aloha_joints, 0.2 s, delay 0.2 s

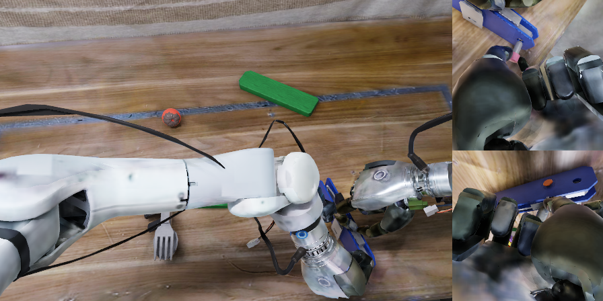R joints -52 -65 -1 -98 -20 52 36, 385 -247 61, -17 19 -97, -73 -69 -1, 0, tips -3 -155 237, -5 -159 236, 5 -144 145, 30 -140 147, 46 -147 132. L joints -25 12 101 -93 142 -32 49, 336 -216 40, 40 -65 -65, -92 -23 -33, 13, tips -43 152 230, -42 176 229, -22 150 141, 1 149 140, 15 160 128. Camera 29 42 881, 57 -9 -82, -15 -99 0
[-0.428, 0.204, 1.763, -1.629, 2.479, -0.560, 0.858, 0.14, -0.043, 0.152, 0.230, -0.042, 0.176, 0.229, -0.022, 0.150, 0.141, 0.001, 0.149, 0.140, 0.015, 0.160, 0.128, -0.900, -1.128, -0.012, -1.712, -0.355, 0.914, 0.622, 0.00, -0.003, -0.155, 0.237, -0.005, -0.159, 0.236, 0.005, -0.144, 0.145, 0.030, -0.140, 0.147, 0.046, -0.147, 0.132]

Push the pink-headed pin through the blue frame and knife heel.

[-0.452, 0.174, 1.808, -1.590, 2.444, -0.519, 0.841, 0.00, -0.043, 0.152, 0.230, -0.042, 0.176, 0.229, -0.022, 0.150, 0.141, 0.001, 0.149, 0.140, 0.015, 0.160, 0.128, -0.900, -1.128, -0.021, -1.710, -0.359, 0.913, 0.627, 0.00, -0.003, -0.155, 0.237, -0.005, -0.159, 0.236, 0.005, -0.144, 0.145, 0.030, -0.140, 0.147, 0.046, -0.147, 0.132]
